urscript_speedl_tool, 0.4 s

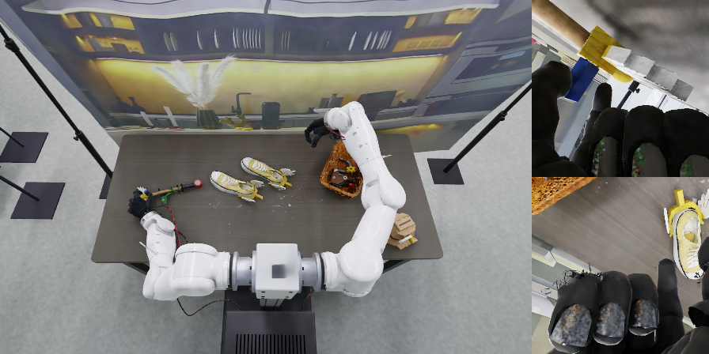R 216 1047 718, -36 77 -53, 17 -51 -84, 27, tips 2 -138 202, 5 -169 194, 2 -128 109, 15 -127 98, 24 -125 89. L -558 1294 586, 17 32 93, -99 1 17, 28, tips -15 140 192, -7 171 187, -18 123 105, -6 123 92, 0 126 80. Camera 1347, 1 88 47, 100 -2 0

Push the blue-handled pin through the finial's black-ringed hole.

speedl(in_tool([0.000, 0.000, 0.000, 0.00, 0.00, 0.00]), a=5) # right
rq_move(172) # right
set_thumb([0.000, 0.000, 0.000]) # right
set_index([0.000, 0.000, 0.000]) # right
set_middle([0.000, 0.000, 0.000]) # right
set_ring([0.000, 0.000, 0.000]) # right
set_little([0.000, 0.000, 0.000]) # right
speedl(in_tool([-0.001, -0.003, -0.031, 0.00, 0.00, 0.00]), a=5) # left
rq_move(165) # left
set_thumb([0.000, 0.000, 0.000]) # left
set_index([0.000, 0.000, 0.000]) # left
set_middle([0.000, 0.000, 0.000]) # left
set_ring([0.000, 0.000, 0.000]) # left
set_little([0.000, 0.000, 0.000]) # left
